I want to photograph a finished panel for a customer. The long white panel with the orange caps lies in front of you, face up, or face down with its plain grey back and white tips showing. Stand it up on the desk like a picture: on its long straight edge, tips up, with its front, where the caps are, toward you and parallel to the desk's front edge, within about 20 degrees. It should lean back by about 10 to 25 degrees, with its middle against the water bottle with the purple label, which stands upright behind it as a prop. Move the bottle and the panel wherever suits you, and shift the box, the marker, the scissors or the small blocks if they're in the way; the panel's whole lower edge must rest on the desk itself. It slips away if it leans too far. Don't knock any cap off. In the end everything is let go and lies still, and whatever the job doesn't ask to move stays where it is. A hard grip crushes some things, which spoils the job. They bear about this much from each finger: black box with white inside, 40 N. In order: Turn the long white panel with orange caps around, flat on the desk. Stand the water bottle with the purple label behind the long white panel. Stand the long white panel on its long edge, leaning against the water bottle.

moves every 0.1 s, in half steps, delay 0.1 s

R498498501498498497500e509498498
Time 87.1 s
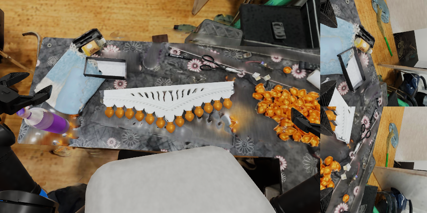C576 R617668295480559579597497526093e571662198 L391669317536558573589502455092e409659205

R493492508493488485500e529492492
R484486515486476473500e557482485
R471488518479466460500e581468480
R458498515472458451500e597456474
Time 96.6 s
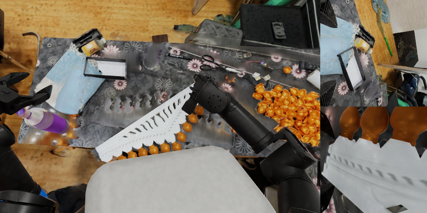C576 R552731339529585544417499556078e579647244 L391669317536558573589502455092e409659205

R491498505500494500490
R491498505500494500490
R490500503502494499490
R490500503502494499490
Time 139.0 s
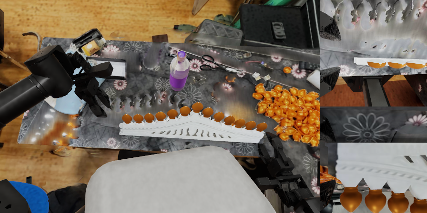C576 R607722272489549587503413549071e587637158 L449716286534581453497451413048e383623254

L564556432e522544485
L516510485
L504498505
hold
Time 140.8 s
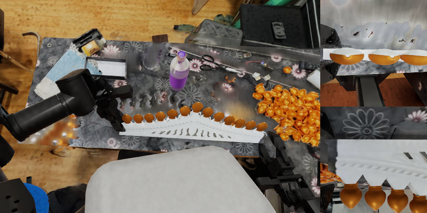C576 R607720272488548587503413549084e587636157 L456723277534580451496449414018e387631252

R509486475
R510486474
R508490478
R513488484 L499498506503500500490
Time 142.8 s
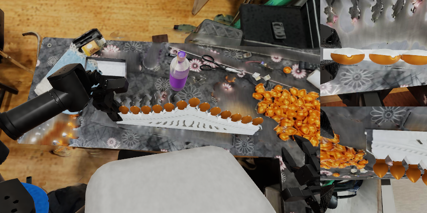C576 R620701267489548587503412548085e592625152 L453723290535586463493464407018e385629252

R501506494 L484496535508498501490
R501508494 L483498534508500501490
R501506494 L483498536508500501490
R501506494 L481498538508498501490
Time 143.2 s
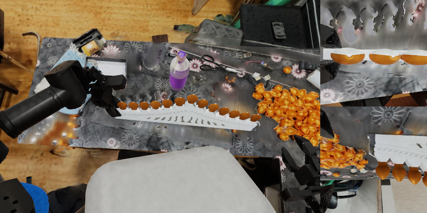C576 R620701267489548587503413548085e592625152 L450723296535588468492469405018e385628253

R501506494 L481498538508498501490
R502508493 L484498535507498499490
R502508493 L484498535507498499490
R502506496 L484498538508500501490
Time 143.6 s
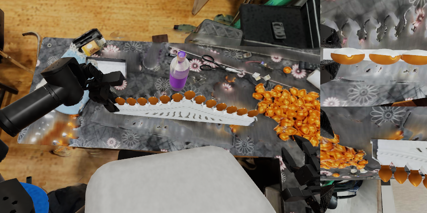C576 R620701267489548587503413549085e592625152 L448723301535589471492472404018e385628253

R502504496 L486498537508500501490
R502504496 L484498535508500501490
R502504496 L486498534507498499490
R502504496 L486498537
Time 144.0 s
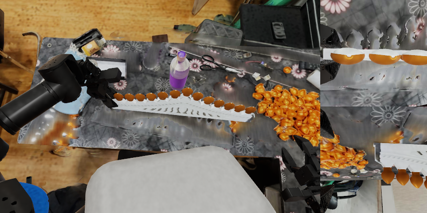C576 R620701267489548587503413549085e592625152 L446723307535590476491477403018e386628255

R502504496 L487498536504500502490
R500504497 L488498533
L488500530
L485500527503498500490
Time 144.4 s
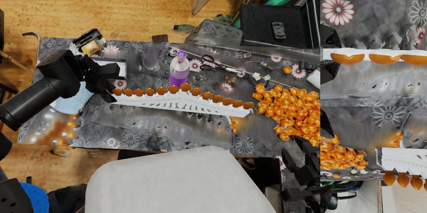C576 R620701267489548587502413549085e592625152 L445723312535591477491479403018e388628256

L487498526
L490498520
L492498519
L492498519
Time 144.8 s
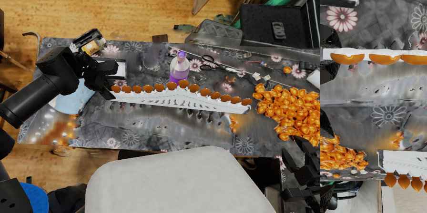C576 R620701266489549587502413549085e592625152 L443723316535591478491480402018e389628258

L490498520498500501490
L492498519
L492498516
L491500515
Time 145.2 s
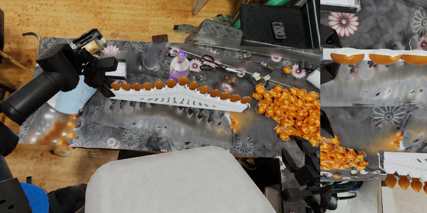C576 R620701266489549587502413549085e592625152 L443723318535591477491479403018e391628260

L491500515
L493498513498498501490
L493498513
L491498515
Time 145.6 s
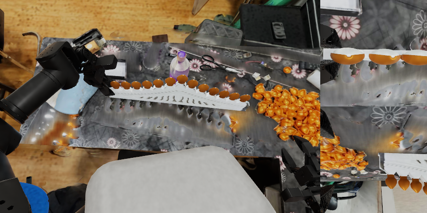C576 R620701266489549587502413549085e592625152 L442723320535591476491478403018e393628261

L493500513498500501490
L493500513
L493500513
L490498513
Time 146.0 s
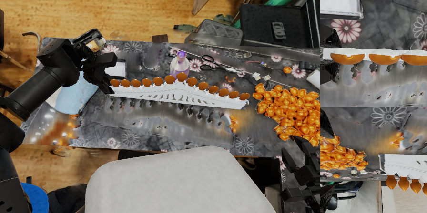C576 R620701266489549587502413549085e592625152 L442723322535590475491477403018e394629262

L491498515498498501490
L493498511
L495500509
L494500505
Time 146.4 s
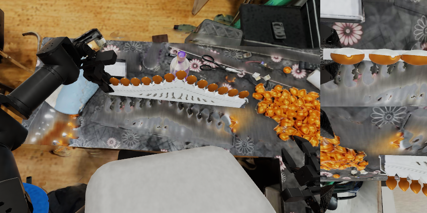C576 R620701266489549587502413549085e592625152 L441723323535590475491476403018e396629264

L495498504
L495498504
L495498504
L495498504
L495498504
L495498504
L495498504
L496500501
hold
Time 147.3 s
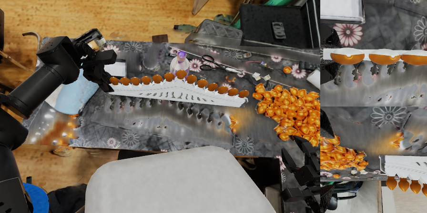C576 R620701266489549587502413549085e592625152 L441723324534590475491476403018e396628264

L496500501
L496500501
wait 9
L500500500500500500533
L500500500500500500533
L502500499500502500529
L502500499500502500513
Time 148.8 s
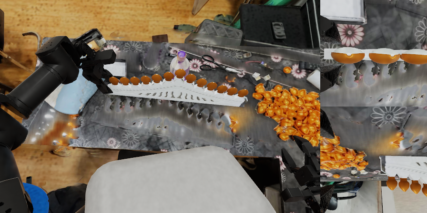C576 R620701266489549587502413549085e592625152 L440723324534591475492477403046e396628264

hold
L503502498
L503502498
L503500498
L504500499
L504500499
L504500499
L505502496
L505502496
L506502498
L506502498
L493468511503500498500e483486495
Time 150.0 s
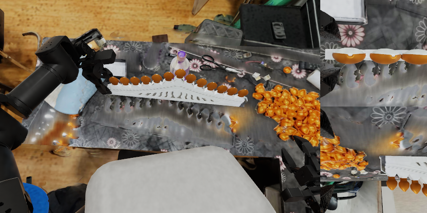C576 R620701266489549587502413549085e592625152 L440723324534591475491477403050e395627264

L466396532512500496500e449454487
L445336546520498497500e423426477
L450354537520500500500e435434475
L480428513510502500500e470468488
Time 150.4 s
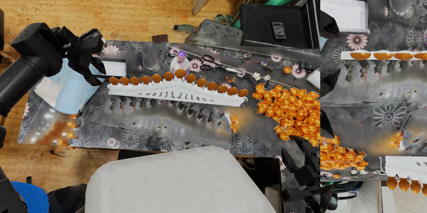C576 R620701266489549587502413549085e592625152 L432699331536592484491486401050e386620261

L499484498
L503500498
hold
hold
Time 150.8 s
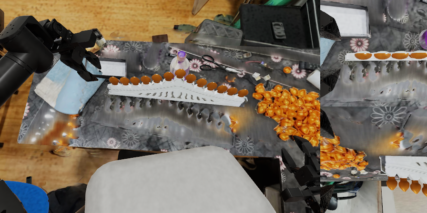C576 R620701266489549587502413549085e592625152 L432696331536592485491487401050e384616260

hold
hold
hold
hold
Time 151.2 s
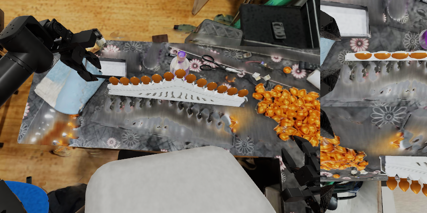C576 R620701266489549587502413549085e592625152 L432697331536592485491487401050e384616260

hold
hold
hold
hold
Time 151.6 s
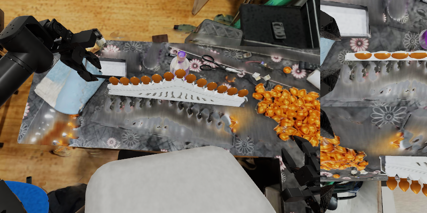C576 R620701266489549587502413549085e592625152 L432697331536592485491487401050e384616260

hold
hold
hold
hold
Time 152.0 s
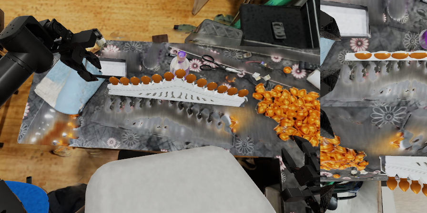C576 R620701266489549587502413549085e592625152 L432697331536592485491487401050e384616260

done
